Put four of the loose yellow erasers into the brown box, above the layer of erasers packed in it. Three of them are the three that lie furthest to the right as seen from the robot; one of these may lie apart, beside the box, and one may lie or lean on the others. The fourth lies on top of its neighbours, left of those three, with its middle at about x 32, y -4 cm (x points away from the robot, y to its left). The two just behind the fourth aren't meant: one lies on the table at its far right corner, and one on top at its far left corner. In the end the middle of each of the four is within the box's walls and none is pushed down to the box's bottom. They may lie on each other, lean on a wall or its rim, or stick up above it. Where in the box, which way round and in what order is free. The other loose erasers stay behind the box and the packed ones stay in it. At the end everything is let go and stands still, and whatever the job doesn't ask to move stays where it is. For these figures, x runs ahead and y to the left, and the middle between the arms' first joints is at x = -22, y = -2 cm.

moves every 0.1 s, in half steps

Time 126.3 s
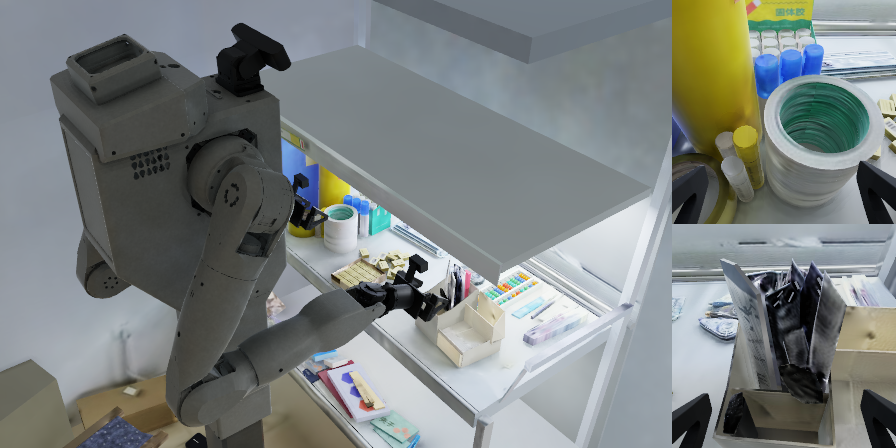C534 R560791603576536554558500419089e427781514 L486795699575539553558499418089e361780602

R498500503e502500497
R494496515499496502500e510502493
R484496528498492503500e521504485
R475494541495488506500e531504478
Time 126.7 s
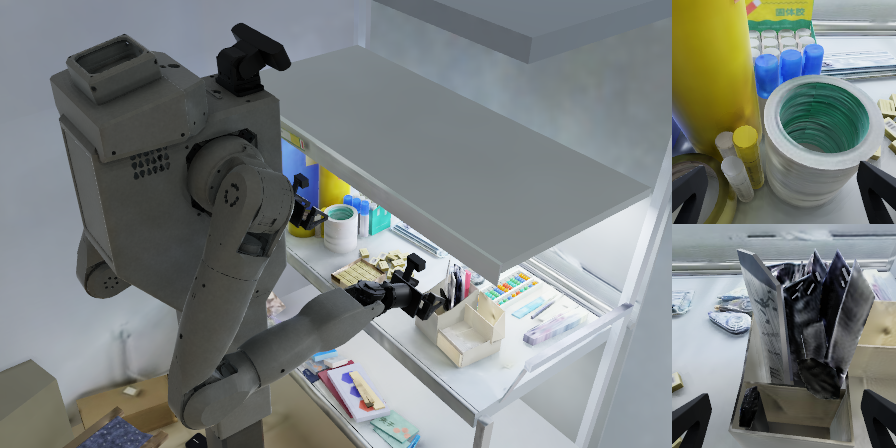C534 R558793605574538556560501420090e428781513 L486795699575539553558499418090e361780602

R469492549494484508500e543506472
R464490553494480508500e551504468
R457494552491478508500e556504464
R449500549488478509500e558500461
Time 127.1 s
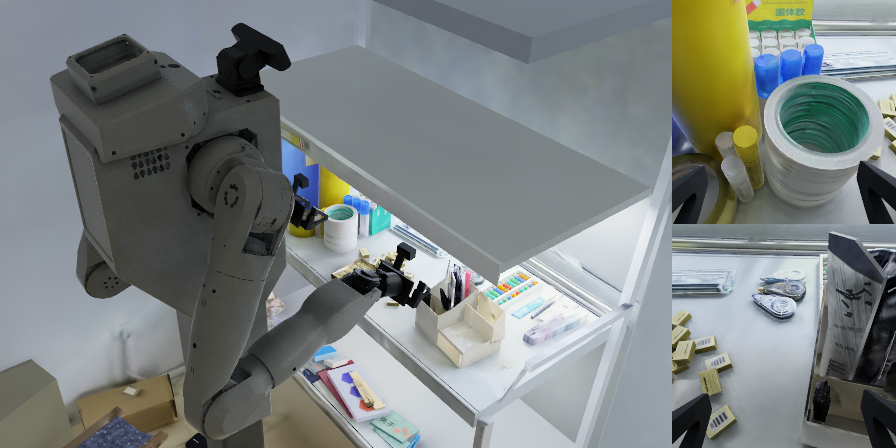C534 R547794616561547564571503430090e438782506 L486795699575539553558499418090e361780602

R444502543487478508500e558498461
R445504534485478507500e557496463
R447506525485480507500e555496466
R451508519486482505500e550494469
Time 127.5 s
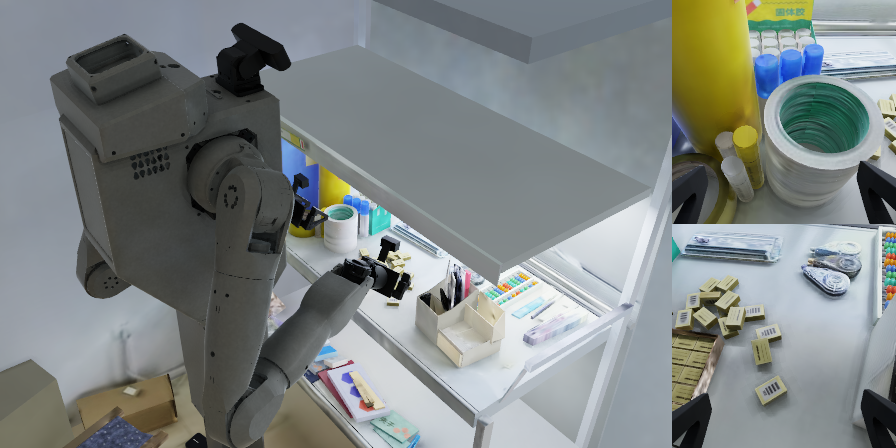C534 R535796623547557567581502441090e448781499 L486795699575539553558499418090e361780602

R459506512488484503500e543494475
R470504508489488502500e533496482
R485500504493494500500e522498491
R496494502e511500498
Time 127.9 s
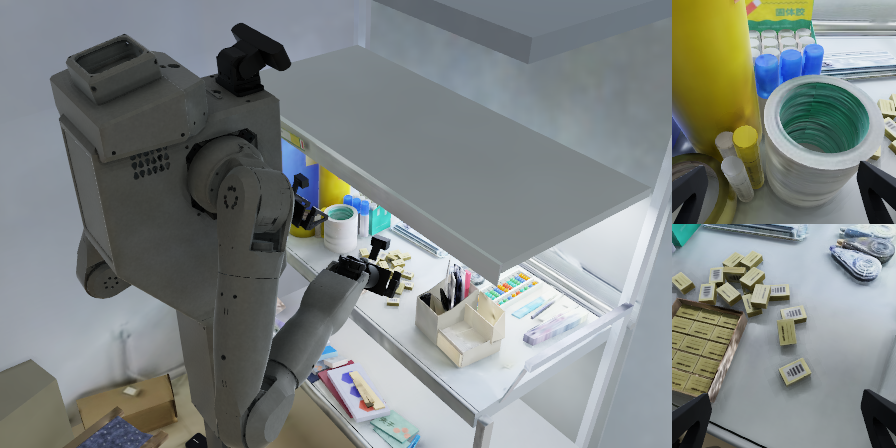C534 R529798624541562567585501447090e453780495 L486795699575539553558499418090e361780602

R502494501
R502494501
R502494501
R502494501
R502494501
R500496503
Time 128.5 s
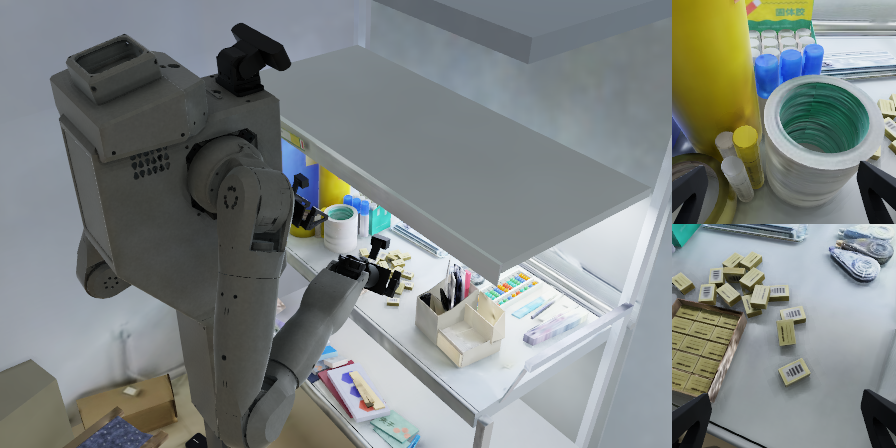C534 R529798624541562567585500447090e454780495 L486795699575539553558499418090e361780602

hold
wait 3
R512514514495488504490
R524530528489474505490
R545542533489472502476
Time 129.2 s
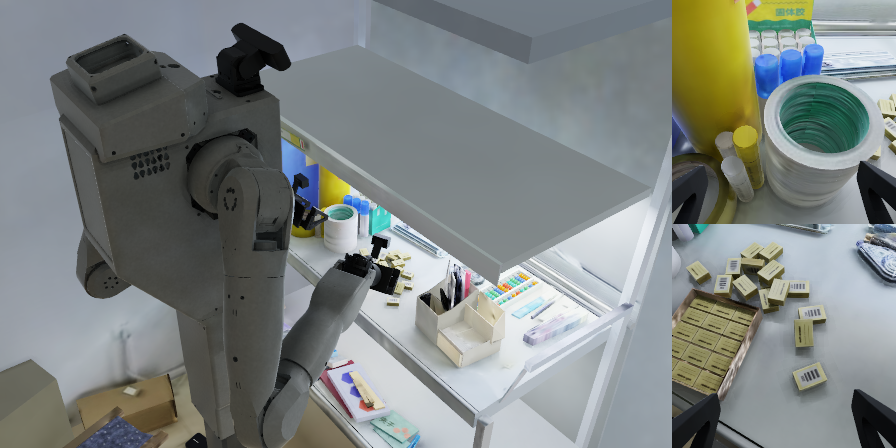C534 R528800628532565569590503456079e461781496 L486795699575539553558499418090e361780602

R556546531488480499482
R545548530490484500491e606492511
R521532523493488502500e578490502
R517528507494488501500
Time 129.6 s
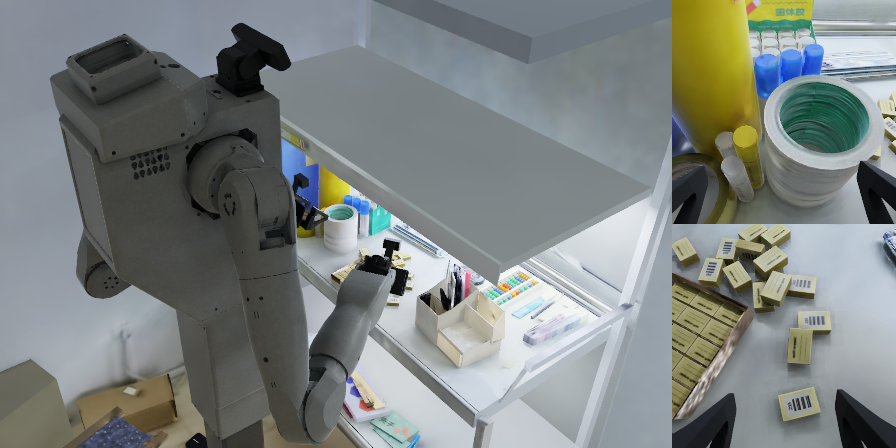C534 R536809634522570568595501468059e481780497 L486795699575539553558499418090e361780602

R521530498494488498500
R510538500494488501500
R509528502494490501500
R510520503496494499500e544484495
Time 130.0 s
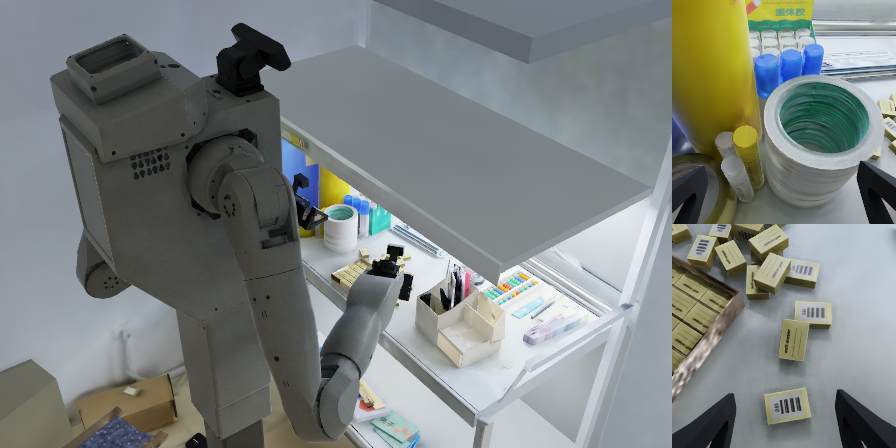C534 R537814634517572567597501474059e488778497 L486795699575539553558499418090e361780602

R508516503497494500500e545484493
R510514500
R512514497
R506516499
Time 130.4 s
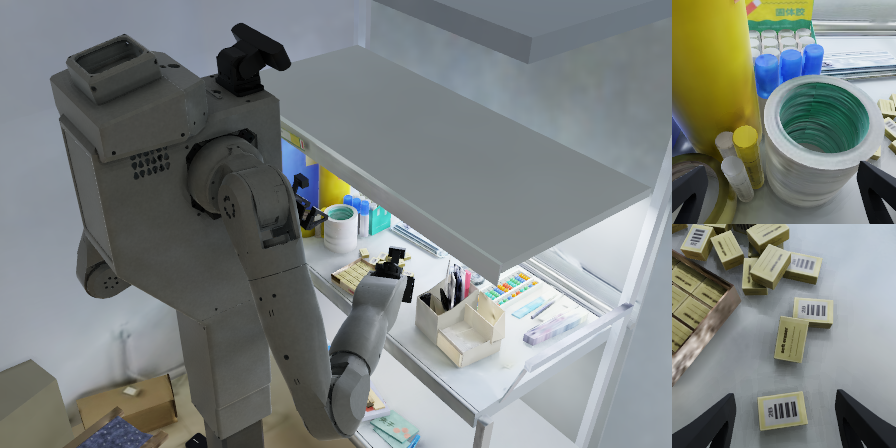C534 R539817635516573567597501477059e494776496 L486795699575539553558499418090e361780602

R501518498e516492495
R498512499e522490494
R502504497
R512498497
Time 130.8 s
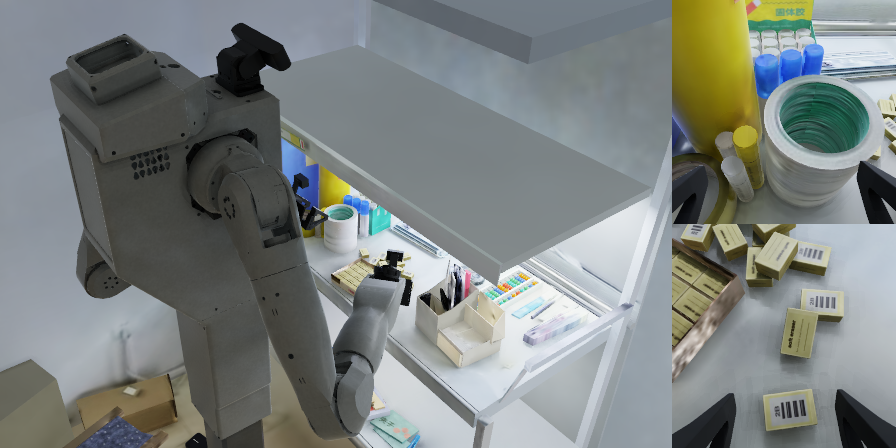C534 R537819635515573566597501477059e496775495 L486795699575539553558499418090e361780602

R507498500
R504500498
R504500498
hold
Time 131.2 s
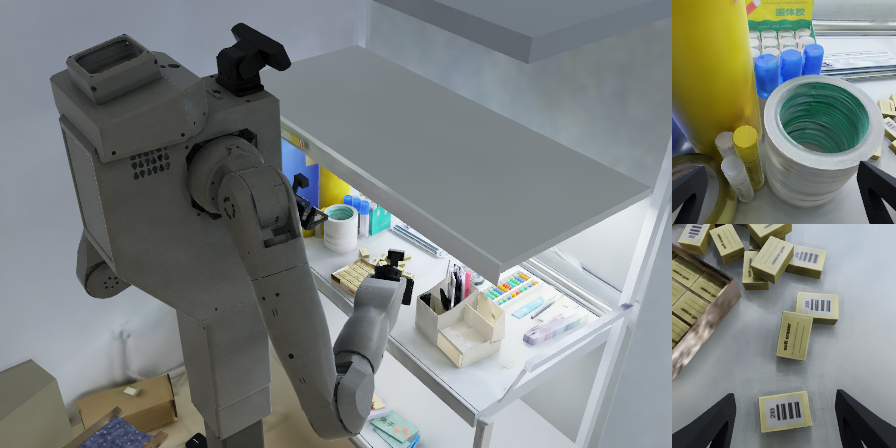C534 R538819635515573567597501477059e496775495 L486795699575539553558499418090e361780602

hold
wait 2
R500508500
R497514500
R497518500
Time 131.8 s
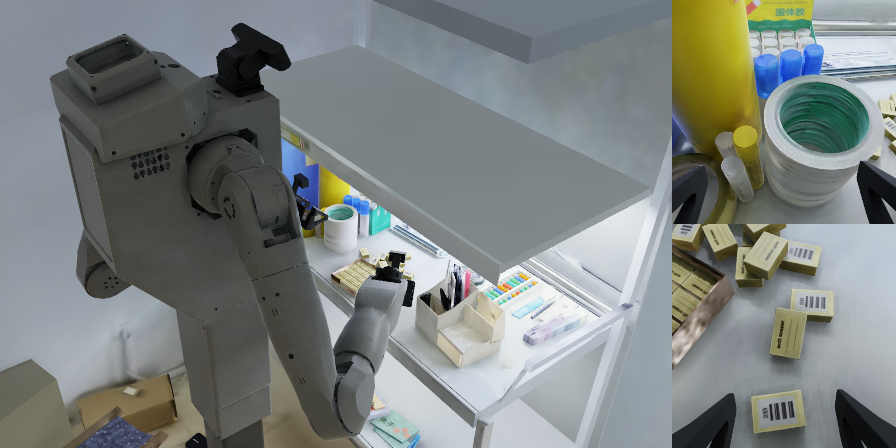C534 R539820634516573567597500476059e496774495 L486795699575539553558499418090e361780602

R493516502e514494498
R493516502e520492497
R497514500
R510508500
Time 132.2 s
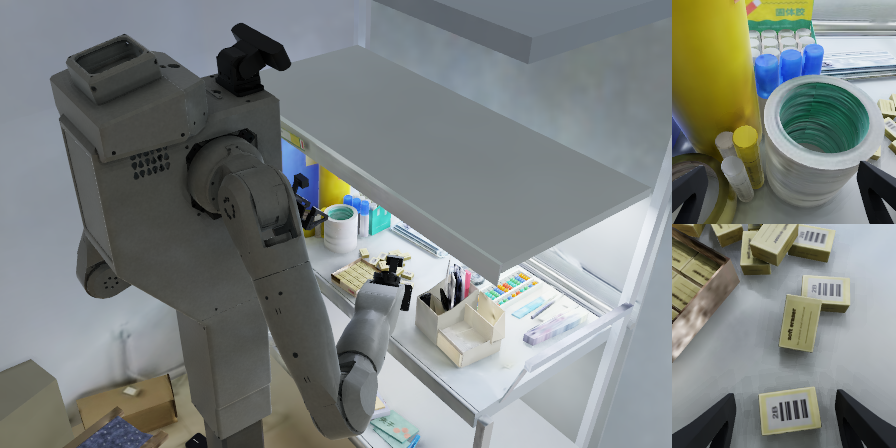C534 R537824634515573567597501477059e498774495 L486795699575539553558499418090e361780602

R504504501
hold
hold
hold
R499500502500498500468
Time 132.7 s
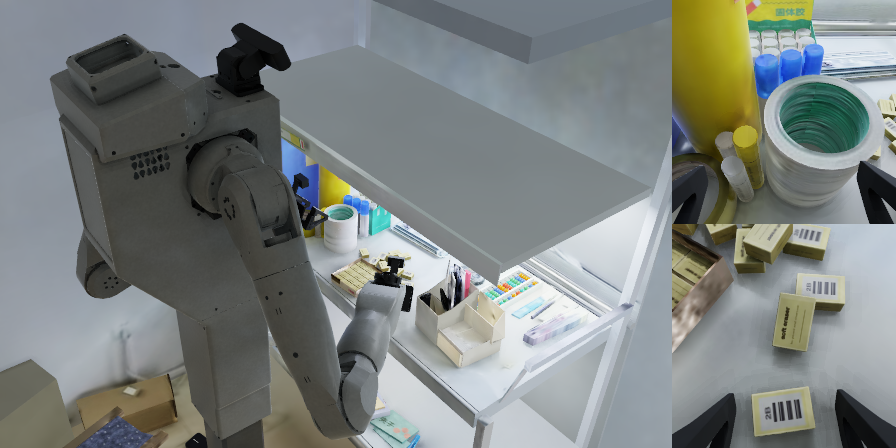C534 R538824634515573566597501477059e498774495 L486795699575539553558499418090e361780602

R499500502500498500468
R499500502500498500480
R498502499498500499493
R498502499500500500493
R498500499500500500493
R498484499
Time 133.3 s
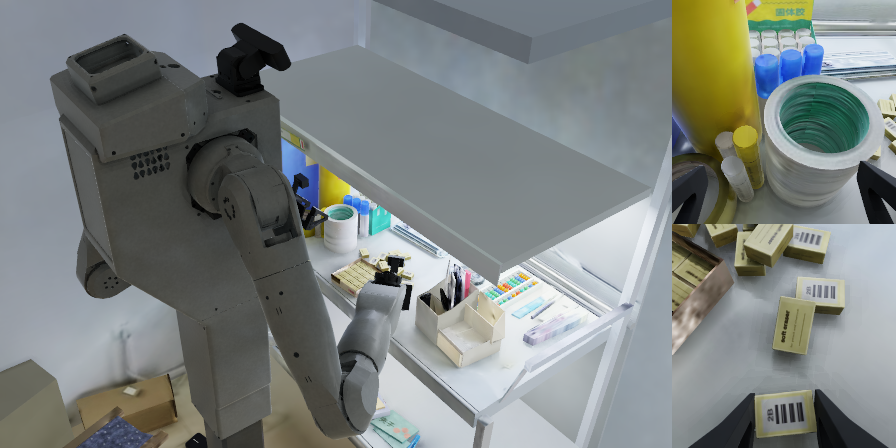C534 R538824634515573566597500477035e498773495 L486795699575539553558499418090e361780602

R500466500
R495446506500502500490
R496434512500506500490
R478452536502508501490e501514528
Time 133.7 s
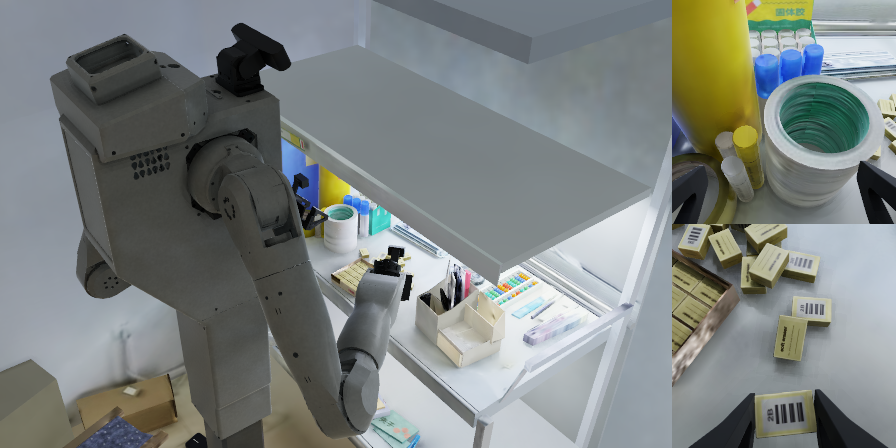C534 R538815635518574565597499474028e498774496 L486795699575539553558499418090e361780602

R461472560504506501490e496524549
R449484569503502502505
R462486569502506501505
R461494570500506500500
